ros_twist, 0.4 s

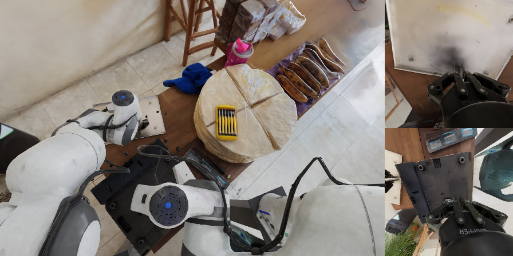R 204 92 209, 0 0 -100, -97 -24 0, 12. L 555 132 15, 0 0 -100, 13 -99 0, 13. Camera 224 100 914, 28 -25 -93, -32 -93 15

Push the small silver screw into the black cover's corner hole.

right_twist: {linear: {x: 0.000, y: 0.000, z: 0.000}, angular: {x: 0.00, y: 0.00, z: 0.00}}
right_gripper: {position: 0.012}
left_twist: {linear: {x: 0.000, y: 0.000, z: 0.000}, angular: {x: 0.00, y: 0.00, z: 0.00}}
left_gripper: {position: 0.013}
